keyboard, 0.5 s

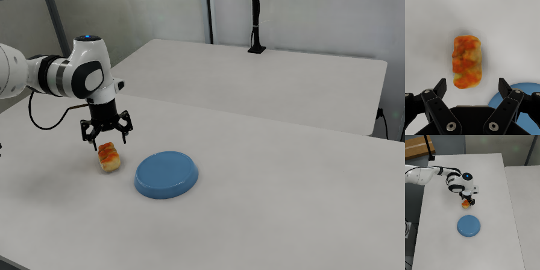R -351 683 952, -7 100 -2, 93 7 37, 86. Camera 761, -5 57 82, 100 10 0

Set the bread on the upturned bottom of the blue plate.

> a13 f1 w7 k1 q3 l2 x1
